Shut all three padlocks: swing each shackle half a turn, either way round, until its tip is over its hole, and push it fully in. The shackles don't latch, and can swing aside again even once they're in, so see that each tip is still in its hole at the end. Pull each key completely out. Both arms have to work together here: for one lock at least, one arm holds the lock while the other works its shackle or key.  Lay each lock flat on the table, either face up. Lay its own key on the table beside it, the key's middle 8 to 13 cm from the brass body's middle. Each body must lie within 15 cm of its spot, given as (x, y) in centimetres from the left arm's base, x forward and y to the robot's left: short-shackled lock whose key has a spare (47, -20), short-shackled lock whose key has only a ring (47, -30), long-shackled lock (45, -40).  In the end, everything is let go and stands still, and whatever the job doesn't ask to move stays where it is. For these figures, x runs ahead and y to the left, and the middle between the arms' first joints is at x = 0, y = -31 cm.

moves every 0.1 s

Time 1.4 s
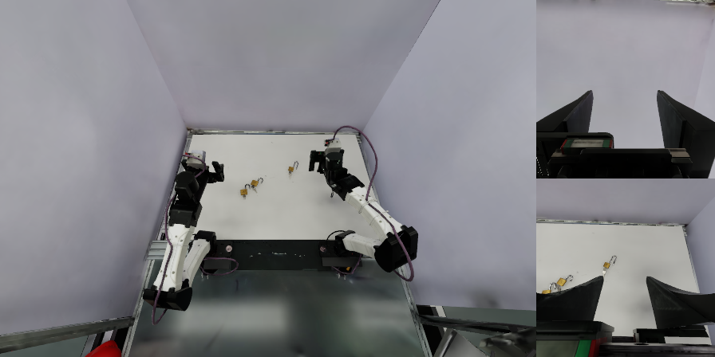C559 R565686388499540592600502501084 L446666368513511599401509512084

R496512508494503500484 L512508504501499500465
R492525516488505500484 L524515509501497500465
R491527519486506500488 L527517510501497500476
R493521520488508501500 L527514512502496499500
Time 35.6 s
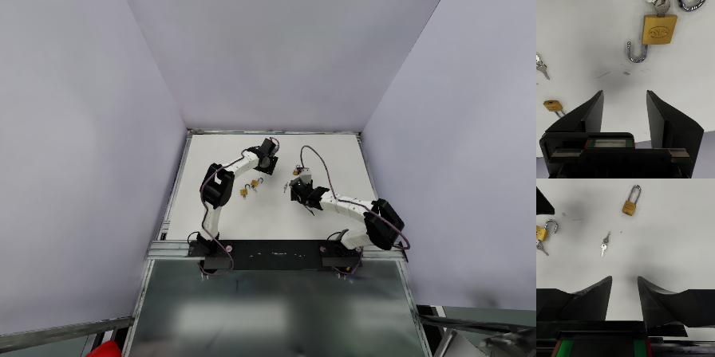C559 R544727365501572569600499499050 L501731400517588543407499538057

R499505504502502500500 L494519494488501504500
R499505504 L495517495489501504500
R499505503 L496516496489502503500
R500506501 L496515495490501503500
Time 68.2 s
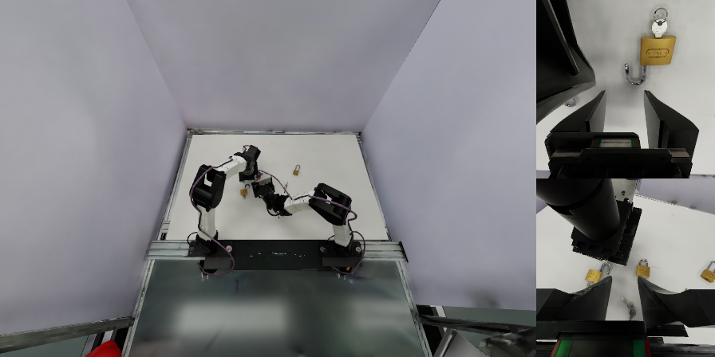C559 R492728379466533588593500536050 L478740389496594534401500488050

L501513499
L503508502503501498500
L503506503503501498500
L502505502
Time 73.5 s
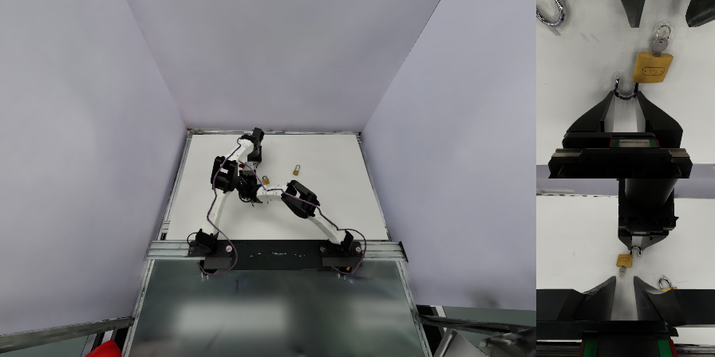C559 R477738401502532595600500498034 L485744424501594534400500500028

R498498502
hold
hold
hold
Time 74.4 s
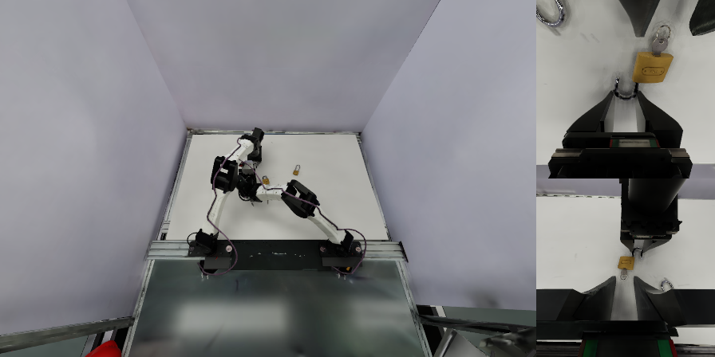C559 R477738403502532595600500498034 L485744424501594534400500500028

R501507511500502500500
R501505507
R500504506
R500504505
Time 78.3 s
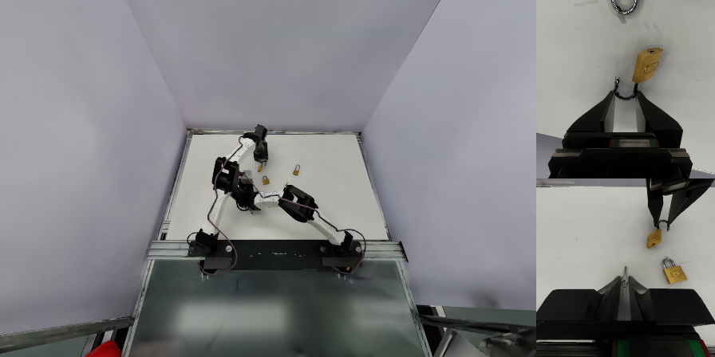C559 R476743391504532595600501496014 L499738425521591536403523499028

R506496492 L524494496499500491490
R506496492 L523494496499500491490
R506496492 L523493497499500491490
R505496493 L523493497500500491490
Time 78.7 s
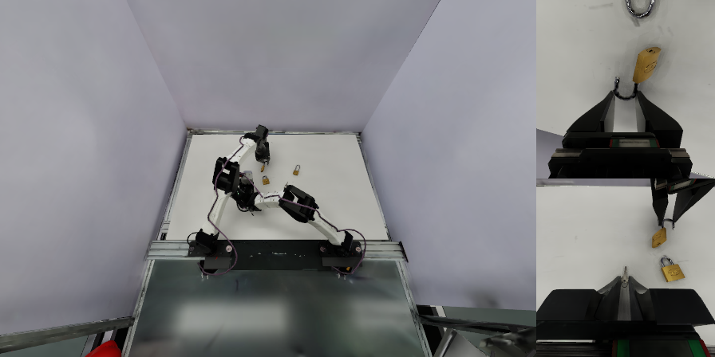C559 R477743390504532595600500496014 L502738424525590535404527500028

R503496496 L520494497500500492490
R502496499 L517495497500500493490
R502496501 L514496496499500494490
R501496501 L512496495498500495490
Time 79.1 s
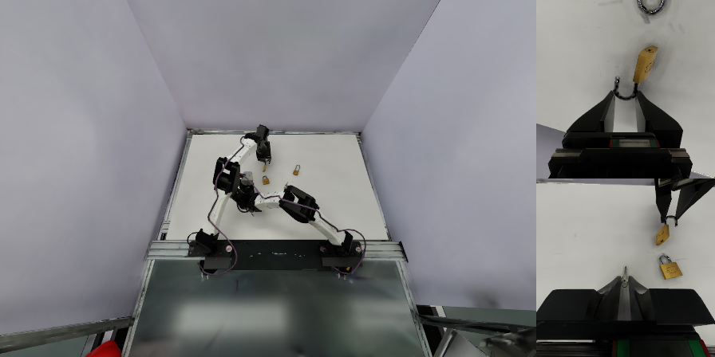C559 R477743388504532595600499496014 L504737425527589536404529500028

R501496501 L511497495498500496490
R500496502 L511497495498500496490
R500496502 L509497495499500496490
R500497502 L507497497
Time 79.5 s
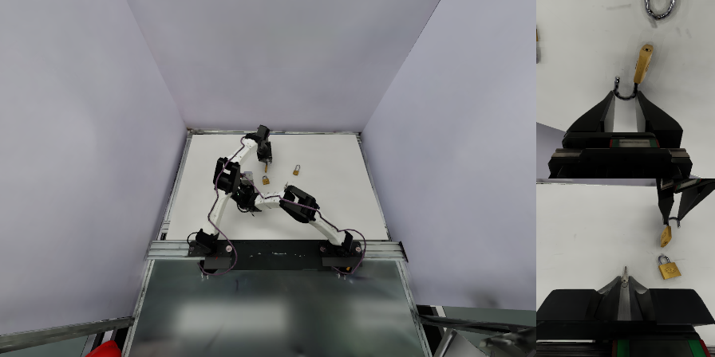C559 R477742388504532595600499496014 L506737424530589535405532500028

R499498501 L504498498
hold
hold
L498498500
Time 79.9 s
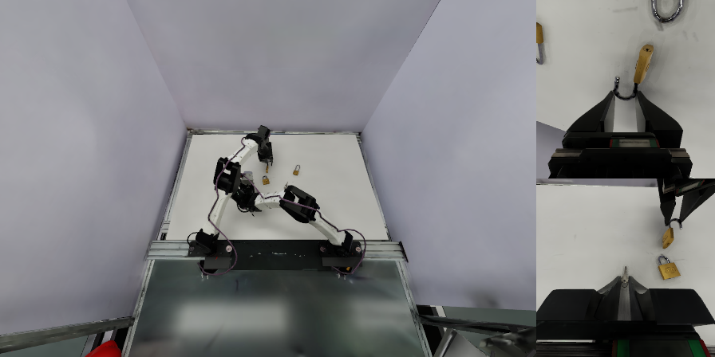C559 R477742388504532595600499496014 L507737423531588535406534499028

L498497500
L497497500
L497497500
L498497500
L498497500
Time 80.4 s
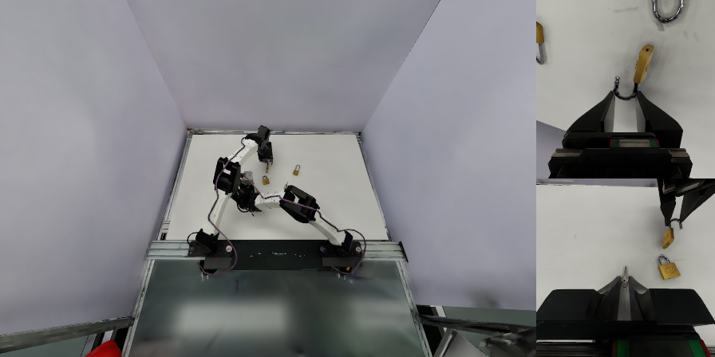C559 R477742388504532595600499496014 L507737423532588535406534499028

L498498500
L498498500
L498497500
L498497500
L498498500
L498498500
L498498500
L499498500
L499498500
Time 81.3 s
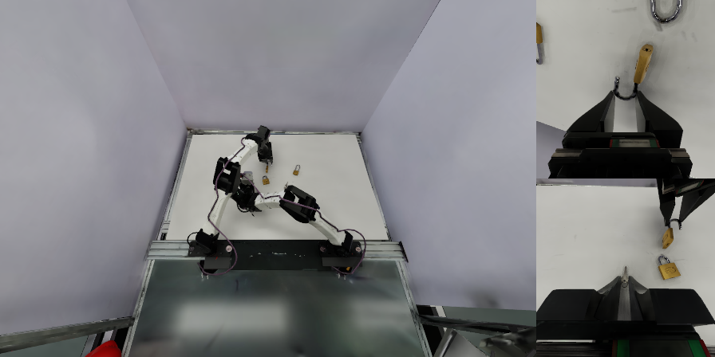C559 R477742388504532595600499496014 L507737423531588535406533499028

L499498500
L500498500
R500500501500500500540 L492500501500500504490
R500500501500500500540 L483502501500500508490
R500500501500500500540 L476504502501500512490
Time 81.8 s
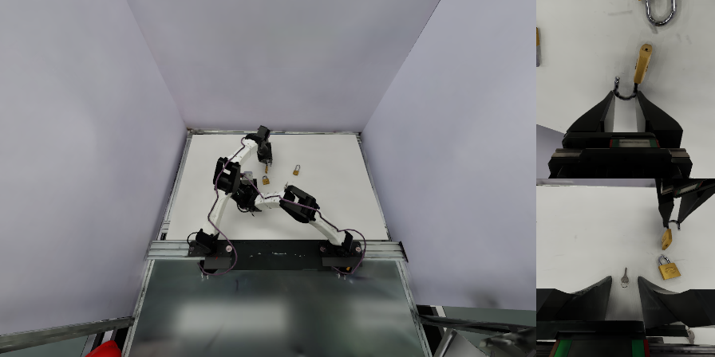C559 R477742389504532595600500496052 L506738423528590534405530499028

R500500501500500500507 L472505503501501513490
R501493509501499500500 L470506504501501514490
R502487517503498499500 L468506505501500514490
R506486527506498500500 L468506507502500514490
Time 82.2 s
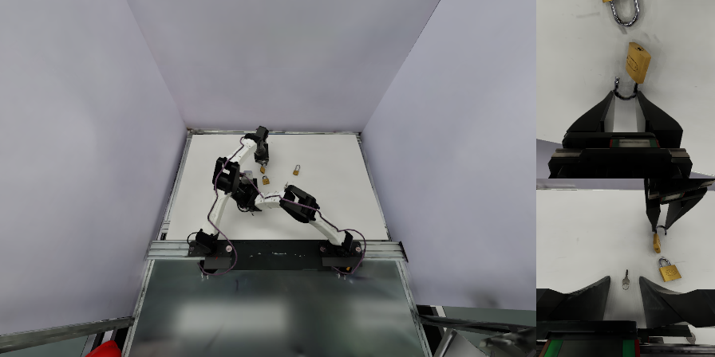C559 R477740390504530595600501496057 L498739422517592534402519500028

R510487535507498500500 L469506507502500513490
R509492528506498500500 L477504506502501510490
R511504523503497498500 L478507504501501509490
R509513516500495496500 L478510502500501509490
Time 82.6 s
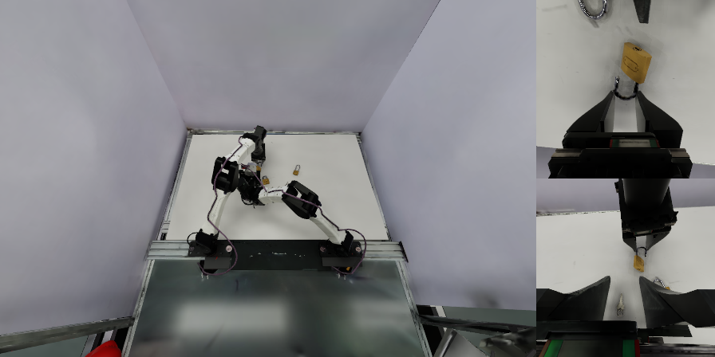C559 R481734401506522597600505492057 L492740424509593536400510500028

R508519512499495495500 L479511500499500509490
R505523511498495494500 L481511500499500508490
R505527511497495494500 L483509500499500506490
R504530511496496494500 L485510499499500506490
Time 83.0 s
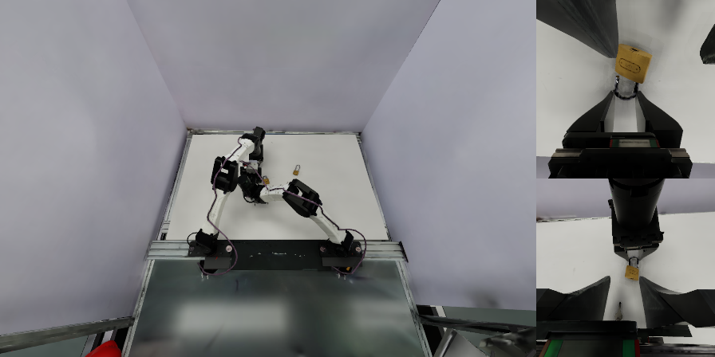C559 R482733405506520598600505493057 L488742423504594535400504500028

R502532509496496494500 L487509500499500505490
R500532507496496494500 L491506502500500503490
R499529506496495495500 L494503503
R498527507496496495500 L495503502
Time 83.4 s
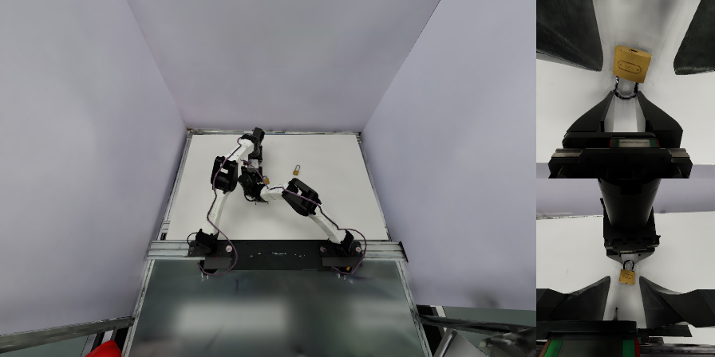C559 R483735408506521598600504493057 L486743423502594534400502500028

R499526508497496496500 L495503502
R499527506497496496500 L496503502
R499528502496496495500 L496502503
R499527500496496495500 L498501503
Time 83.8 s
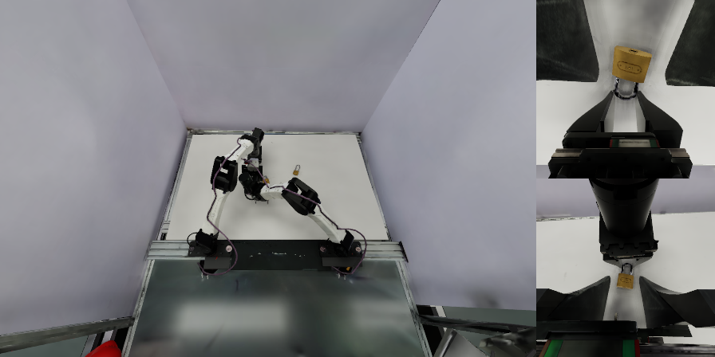C559 R483736410507520598600505492057 L485744423501594534400501500028

R498525499496496495500 L499501503
R498525499496495495500 L500502502
R498525499496496495500 L501502501
R499523499496496495500 L501502501
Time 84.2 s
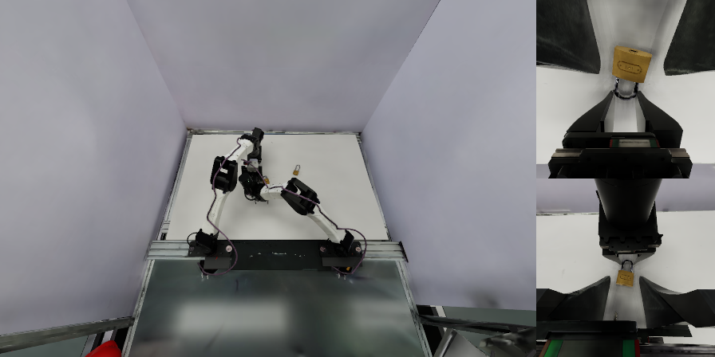C559 R483739410505522597600502494057 L485744424501594535400501500028

R500516499497497497500 L501502500
R500505500 L501502499
L501502499
hold
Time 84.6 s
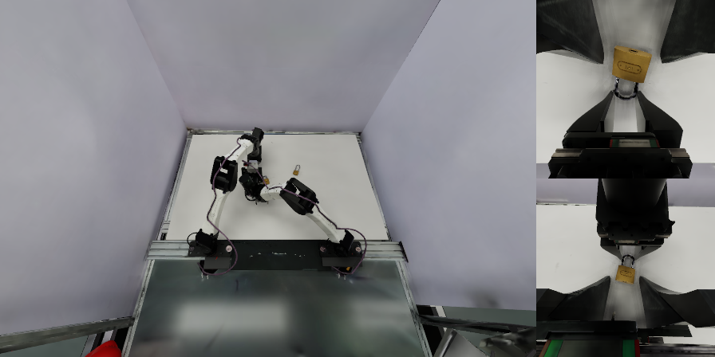C559 R483742410503524597600500497057 L485744424501594535400501500028

R501498499 L501502499
R501498499
R501498499 L500502499
R501498499 L500502499
R501498499
R501498499
R501498499
R501498499
R501498500
R501498499
R501498499
R501498500
R501498500
R501498500
R501498500
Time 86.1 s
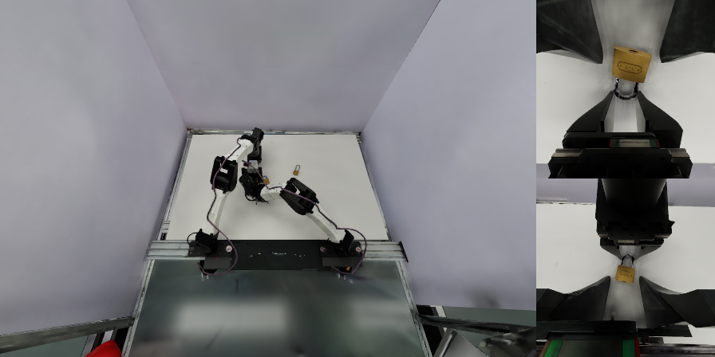C559 R483743410503524597600500497057 L485744424501594535400501500028

R502498500501501500460
R502498500501501500460
R502498500501501500460
R502498500501501500464
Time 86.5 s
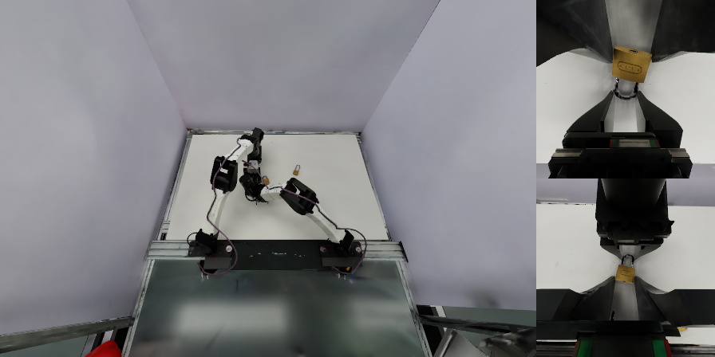C559 R483743409503524597600500497037 L485744424501594535400501500028

R502499502500501500464 L500501497498500501490
R502499505500501500464 L500502494496500501490
R502500506 L500502490494500501490
R502500508 L499503488493500501490
R502501509 L498503486491499500490
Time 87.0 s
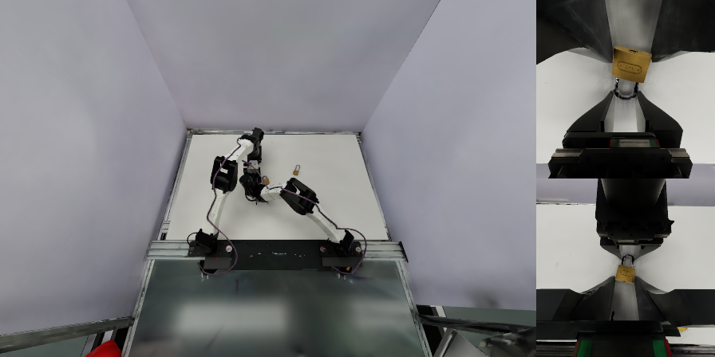C559 R483743409503524597600500497038 L485744424501594535400501500028

R502501511 L498504484490499500490
R502502512 L498504481489499501490
R502502514 L499505478488500501490
R502502514 L499505478488500501490
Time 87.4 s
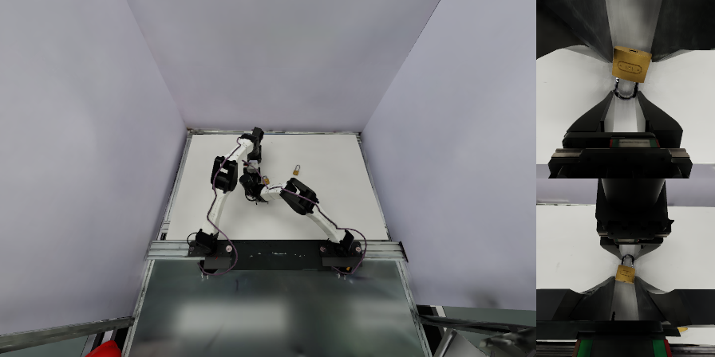C559 R482742410503524597600501497038 L485744424501594534400501500028

R503503513 L498506478488500501490
R504504513 L498507478488500501490
R504505512 L499508478489500500490
R504505512 L499508478489500500490
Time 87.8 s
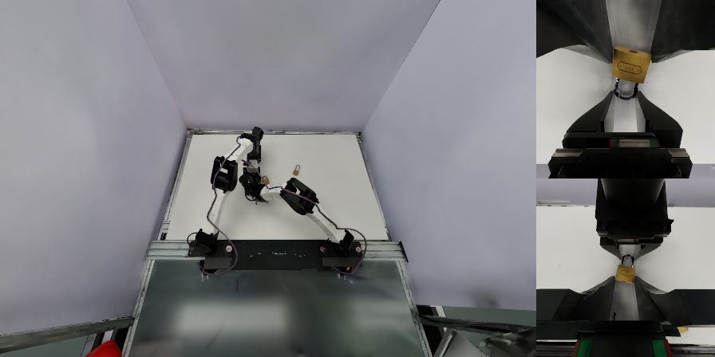C559 R482742410502524597600501497038 L484743424501594533400501500028

R504505512 L499508479489500500490
R503505511 L498508479489500501490
R502505508 L497508481490500501490
R502506505 L497508479490500502490
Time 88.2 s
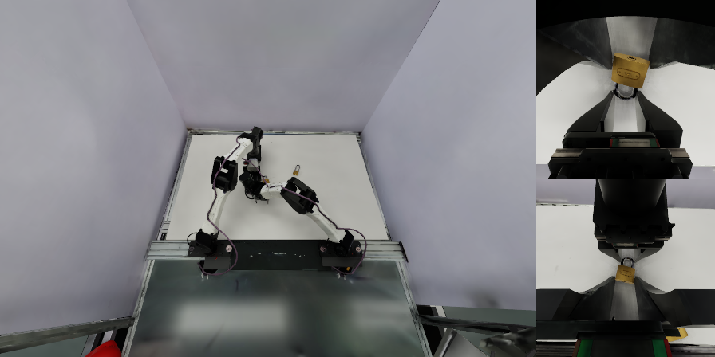C559 R483742412503525597600500497038 L484743424501595532400502500028

R502505504 L498507479490500502490
R502504504 L498506479491500502490
R502503504 L498506479491500502490
R502502505 L498505479491500502490
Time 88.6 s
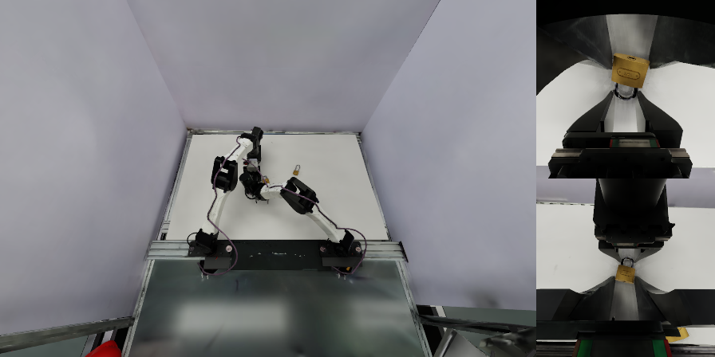C559 R483742412503525597600500497038 L484744424501595532400502499028

R502502504 L498505479491500502490
R502501499501501501519 L498502491498500502528
R502498494501501501519 L499500503505500502528
R503485477501501501519 L497483502503500502527
R500473457 L498460508505500502500
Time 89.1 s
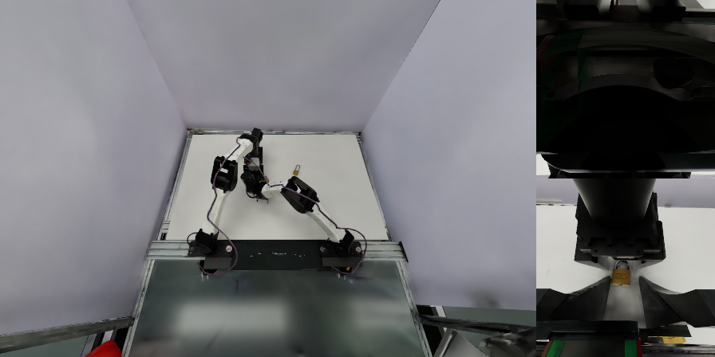C559 R486742412505525597600499495055 L483744421500596527400500499055

R510465453498498501500 L498450504505500501500
R516460456496495501500 L497446503507500501500
R522461468495494503500 L494460495505500502500
R529471475494494503500 L494457494506500501500
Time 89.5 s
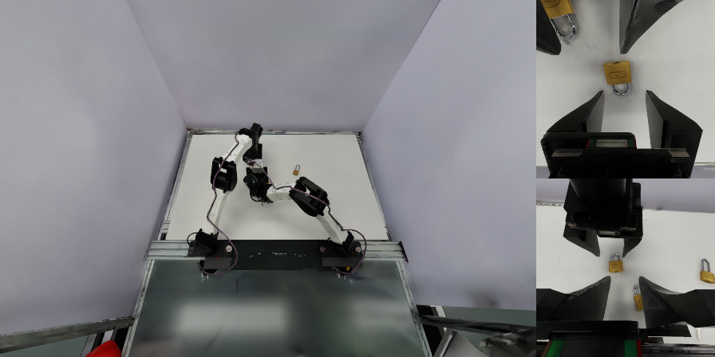C559 R492732402503527596600498498055 L482735418499597525400499499055

R534483477493494502500 L496448499510500500500
R536492476491493501500 L497443501512500499500
R536494474491492501500 L498453505512500499500
R534493474491491502500 L499467507511500499500
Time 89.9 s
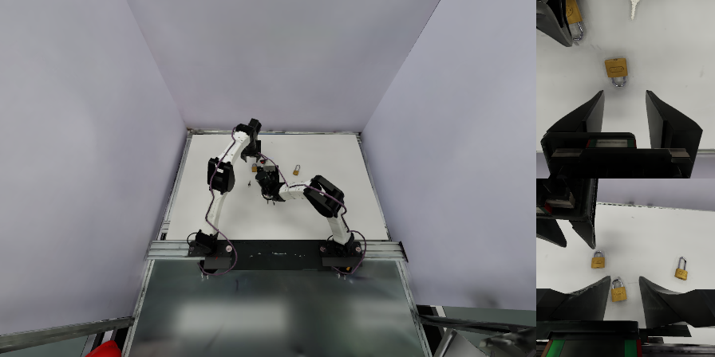C559 R506728399501534594600497500055 L481724415500596527400500499055

R534492474491491502500 L500480510510500500500
R520495478493492502500 L500486511509500500500
R520497477493492501500 L501486513509500500500
R523500475492492500500 L502484514510500500500
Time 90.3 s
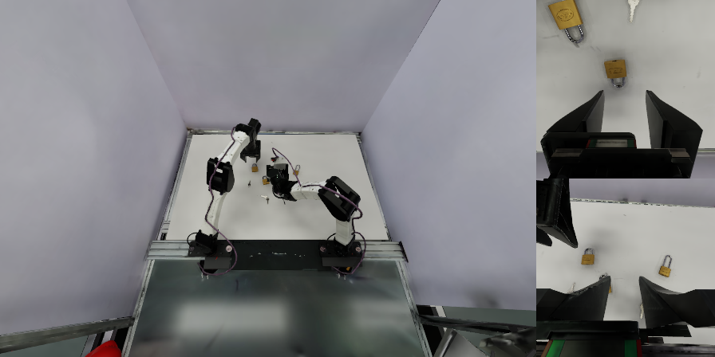C559 R516725396497539592600500503055 L481724414499596527400500499055

R535503472490491498500 L502484514510500499500
R526500477492493499500 L502485513509500499500
R525498478493492499500 L502489510507500500500
R525502475492491498500 L501495508504500500500
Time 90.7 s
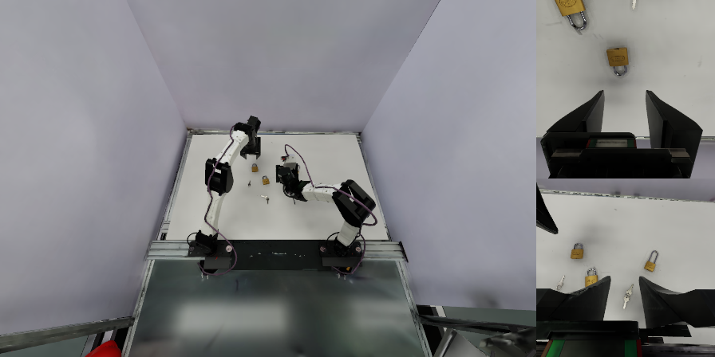C559 R527723393495544589600500505055 L481719417501594534400501499055

R533506470489490497500 L500502504
R525504475491491498500 L500504502
R525502476492491498500 L500504501
R525506473491489497500 L499504500
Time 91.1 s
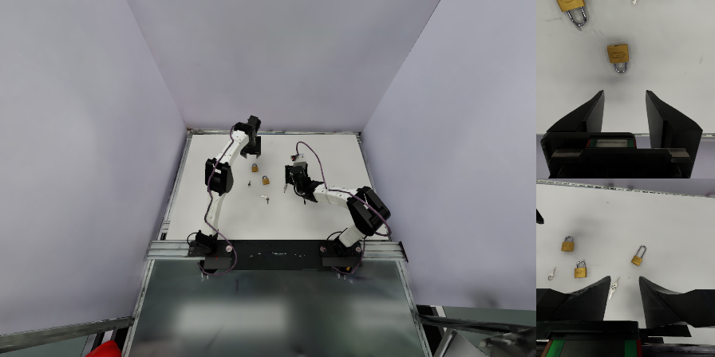C559 R538720391493549587600501507055 L482719418501594535400501499055

R531509470489489496500 L500504500
R524507474491491498500 L500504500
R519504478493492499500 L500504500
R513507479493492499500 L500504500
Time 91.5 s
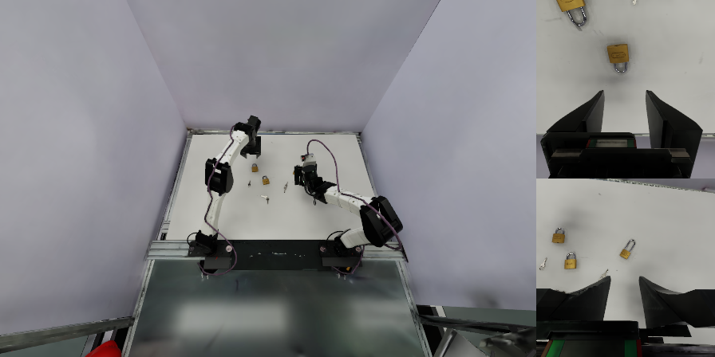C559 R549719387491554584599500511055 L482719418501594535400501499055

R513508480494493498500 L500503500
R512506483495495499500 L500503500
R508507483496495499500 L499504500
R505508484496495499500 L499506498
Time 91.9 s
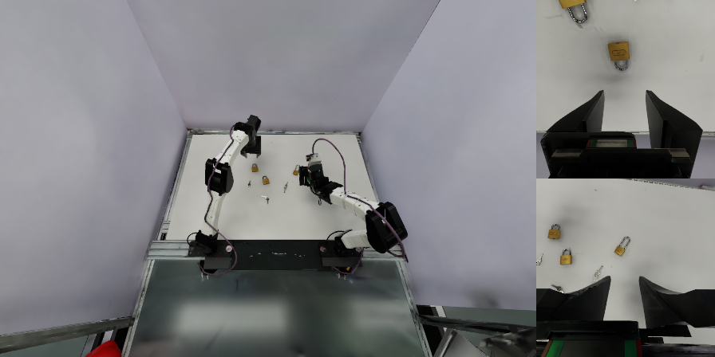C559 R554717386490555583599500512055 L482719418501593536400501499055

R504509484496495499500 L499506498
R503508485496495500500 L499504498
R503508486496496500500 L499502498
R502507486497496500500 L499501498
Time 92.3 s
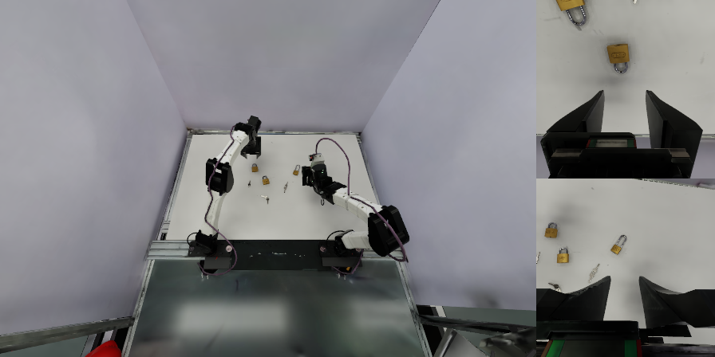C559 R557717385491556582599500512055 L482720418501594535400501499055

R500508486497495500500
R497509486497495500500
R495509487497495500500
R493510488497495500500
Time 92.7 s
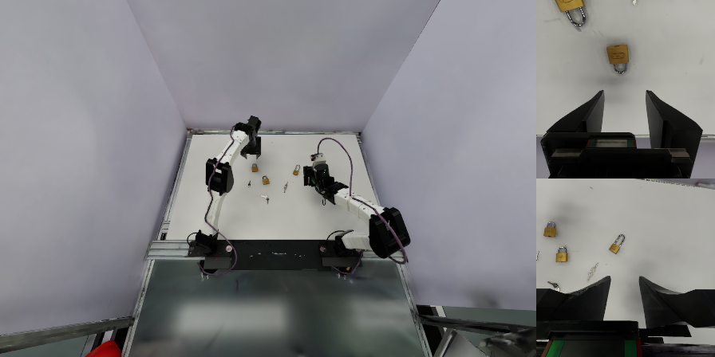C559 R559716384490557582599500512055 L482720418500594535400501499055

R493510488497496500500
R493510488498496500500
R494508490498497500500
R495504493
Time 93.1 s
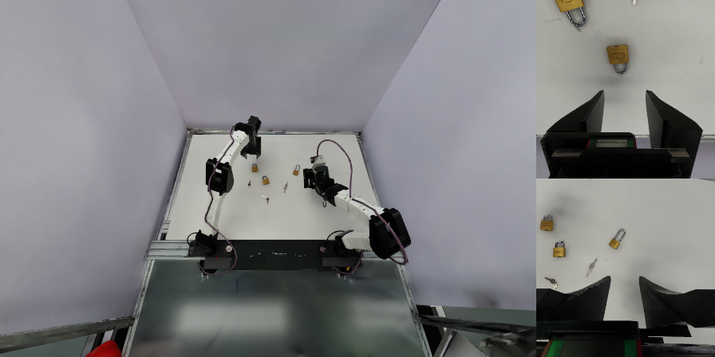C559 R559719382489559580599500514055 L482720418500594534400501499055

R494500497
R496499499
hold
hold
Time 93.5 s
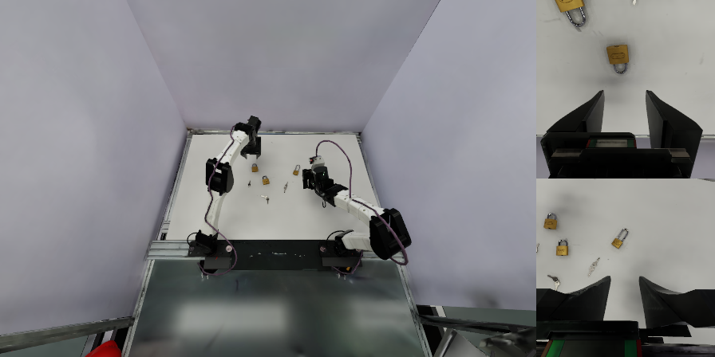C559 R557719382488559580599500515055 L482720418500594534400501499055

hold
hold
hold
hold
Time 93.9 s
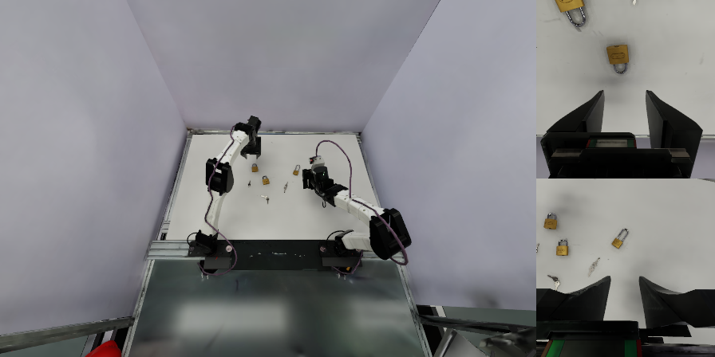C559 R557719382488559580599500515055 L482720418500594534400501499055

hold
hold
hold
hold
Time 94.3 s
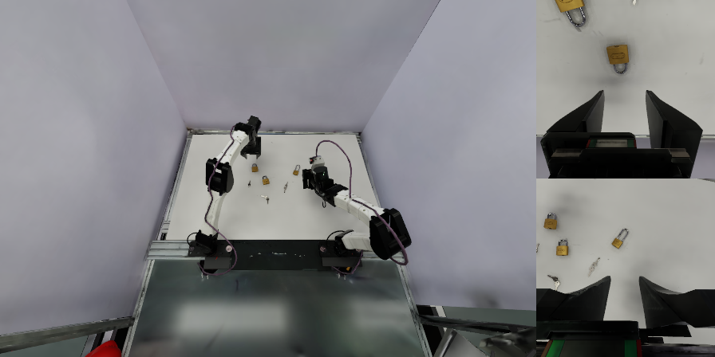C559 R557719382488559580599500515055 L482720418500594534400501499055

hold
hold
hold
hold
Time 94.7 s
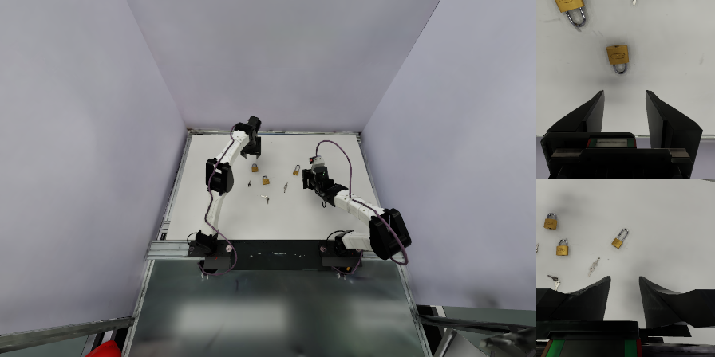C559 R557719382488559580599500515055 L482720418500594534400501499055

done
